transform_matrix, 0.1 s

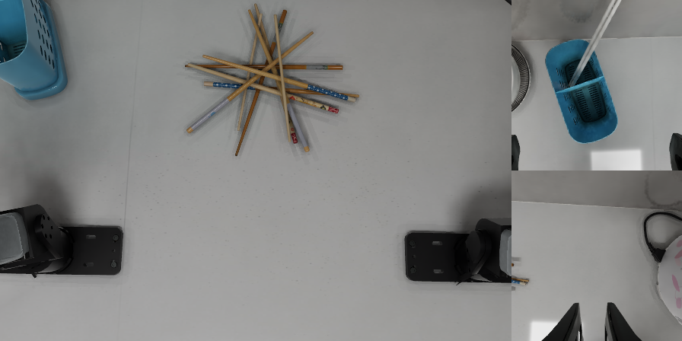R 261 -301 301, 47 1 -88, 7 -100 3, 18. L 278 352 294, 45 -2 -89, -2 -100 1, 98. Camera -2 6 712, 18 1 -98, 2 -100 -1
right matrix: 0.879 0.068 0.471 0.261 0.073 -0.997 0.008 -0.301 0.470 0.027 -0.882 0.301; gripper: 0.018
left matrix: 0.894 -0.021 0.447 0.278 -0.014 -1.000 -0.018 0.352 0.448 0.010 -0.894 0.294; gripper: 0.098

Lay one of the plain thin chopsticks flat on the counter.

right matrix: 0.884 0.035 0.466 0.249 0.044 -0.999 -0.008 -0.267 0.465 0.028 -0.885 0.291
